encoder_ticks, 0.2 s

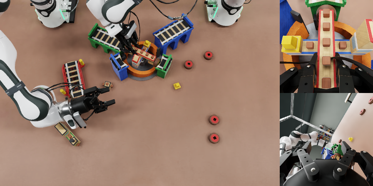R joints -16 59 38 -88 64 103 -69, 574 -114 214, -30 95 9, 38 20 -90, 78. L joints -67 47 -11 -81 33 95 -151, 279 -10 94, 30 54 -79, 88 -47 1, 32. Camera 859 22 1059, -33 -1 -94, 0 100 -1
1861,2724,2485,1046,2773,3217,1259,78,1289,2577,1928,1125,2423,3128,334,32

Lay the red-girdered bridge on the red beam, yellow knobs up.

1861,2724,2485,1046,2773,3217,1259,78,1281,2604,1934,1146,2423,3126,340,0
